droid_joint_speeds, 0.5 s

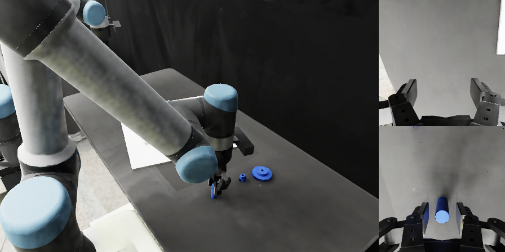R joints -203 -82 134 -142 -90 -5, 420 -280 51, 0 0 -100, -31 -95 0, 32. L joints -172 -89 118 -120 -90 27, 430 446 169, 1 0 -100, -31 -95 0, 60. Camera 19 -702 660, 49 66 -57, 81 -59 0

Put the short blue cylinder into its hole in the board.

[0.00, 0.00, 0.00, 0.00, 0.00, 0.00, 1.00, 0.00, 0.00, 0.00, 0.00, 0.00, 0.00, 0.30]
